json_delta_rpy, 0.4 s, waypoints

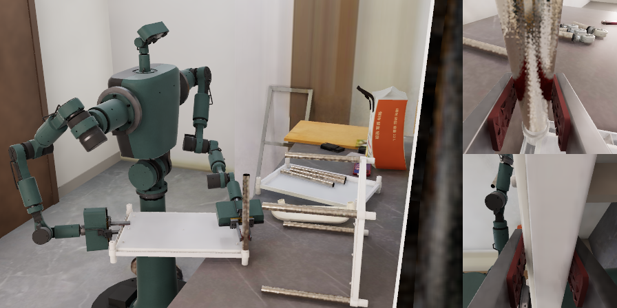R 21 -230 42, 87 50 -1, -1 0 -100, 21. L 471 -252 100, 46 -82 -33, -87 -49 1, 21. Camera 942 -1676 929, -32 88 -34, 94 34 0

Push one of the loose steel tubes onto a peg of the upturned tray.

{"right": {"position": {"x": -0.3, "y": 0.8, "z": -0.9}, "rotation": {"roll": 0.2, "pitch": 0.4, "yaw": 0.0}, "grip": 0.00}, "left": {"position": {"x": 0.6, "y": -2.5, "z": -9.4}, "rotation": {"roll": 0.1, "pitch": -0.1, "yaw": 0.0}, "grip": 0.19}}
